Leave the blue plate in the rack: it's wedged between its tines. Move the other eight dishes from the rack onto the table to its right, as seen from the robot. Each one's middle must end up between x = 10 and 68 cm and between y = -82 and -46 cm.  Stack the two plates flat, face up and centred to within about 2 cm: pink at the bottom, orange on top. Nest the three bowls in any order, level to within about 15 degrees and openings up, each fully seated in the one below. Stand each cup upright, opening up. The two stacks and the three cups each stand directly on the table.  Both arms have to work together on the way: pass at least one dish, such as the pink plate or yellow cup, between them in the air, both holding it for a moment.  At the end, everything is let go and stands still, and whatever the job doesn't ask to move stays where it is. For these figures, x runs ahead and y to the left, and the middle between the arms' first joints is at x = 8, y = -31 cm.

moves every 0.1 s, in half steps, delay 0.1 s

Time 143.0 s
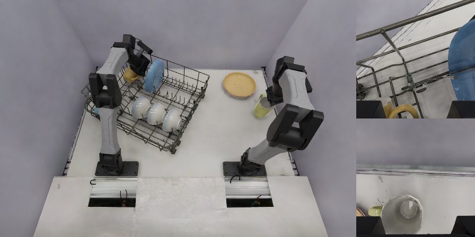C561 R614676370548587510505509401029 L448691430535585538571502429025

R493508486492500500500 L500512498
R495508486492500500500 L500510498
R495508486491500502500 L500508500
R495508486491500502500 L500508498
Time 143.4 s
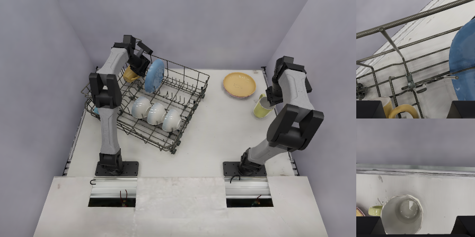C561 R614676370548587510505509401029 L448691430535586538571503430025

R495508486491502502500 L500506498
R495508486494502501500 L500508498
R497508487494500501500 L500506498
R497508487494500501500 L500506498
R495508486492500500500 L500506498
R497508487491500502500 L500506498
R497508487491500502500 L500506498
R495508486491500502500 L500506498
R495510486491500502500
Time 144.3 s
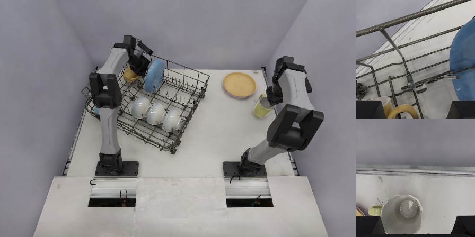C561 R614676369548587510505509401029 L448692430534586538571502430025

R495510486491500502500
R495510486491500502500
R496508489491500502500
R496510489491500502500
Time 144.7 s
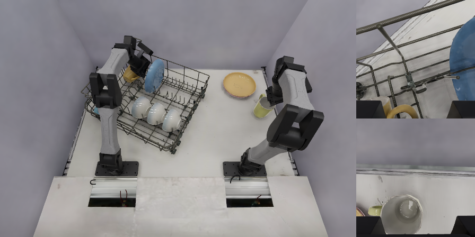C561 R614676369548587510505509400029 L448692430534586538571502430025

R496508489494500501500
R496508491494500501500
R496508491494500501500
R496510491494500501500 L500498500500502500475
